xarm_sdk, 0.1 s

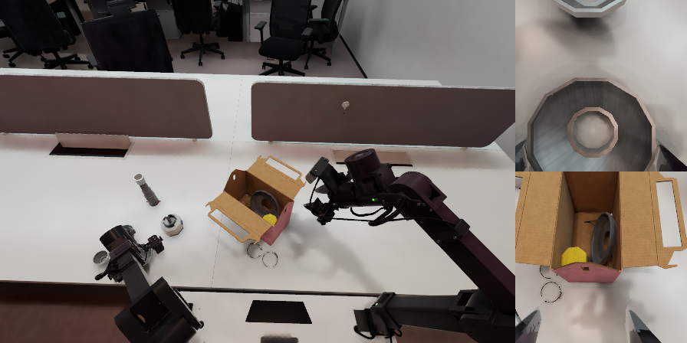R 241 -77 300, 39 54 -75, 81 -59 0, 60. L 158 465 29, 30 29 -91, 70 -72 0, 87. Camera -100 75 817, 64 0 -77, 2 -100 2
right.set_servo_cartesian([240.6, -77.4, 299.9, -180.0, -41.5, 53.9])
right.set_gripper_position(582)
left.set_servo_cartesian([158.2, 464.5, 29.4, 179.7, -24.4, 44.4])
left.set_gripper_position(841)

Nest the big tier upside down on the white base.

right.set_servo_cartesian([240.6, -77.4, 300.0, -180.0, -41.6, 53.9])
right.set_gripper_position(579)
left.set_servo_cartesian([167.5, 473.2, 28.7, 179.7, -25.0, 44.2])
left.set_gripper_position(850)
